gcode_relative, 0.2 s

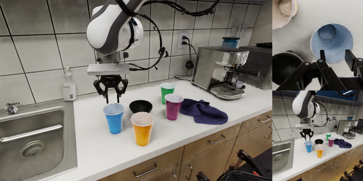R 567 241 156, -1 0 -100, 35 94 0, 40. Camera 46 371 451, 82 -38 -43, -42 -91 -1

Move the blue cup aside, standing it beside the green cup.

G91 G1 X-6.0 Y1.5 Z-26.0
